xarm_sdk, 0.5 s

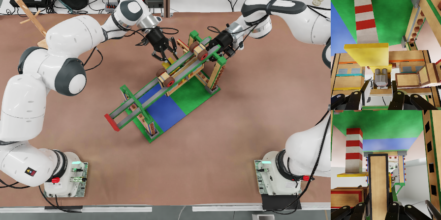R 494 -158 204, -59 77 -25, -79 -61 0, 32. L 488 -18 207, -60 -61 -52, 61 -77 19, 40. Camera -87 15 1036, 35 1 -94, -1 -100 -1
right.set_servo_cartesian([494.4, -158.1, 204.4, 179.7, 75.5, -52.6])
right.set_gripper_position(309)
left.set_servo_cartesian([487.9, -18.3, 206.7, 159.8, 56.4, 21.2])
left.set_gripper_position(389)

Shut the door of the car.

right.set_servo_cartesian([494.3, -158.0, 204.4, 179.6, 75.5, -52.6])
right.set_gripper_position(4)
left.set_servo_cartesian([502.1, -5.5, 195.9, 163.3, 55.6, 23.7])
left.set_gripper_position(393)
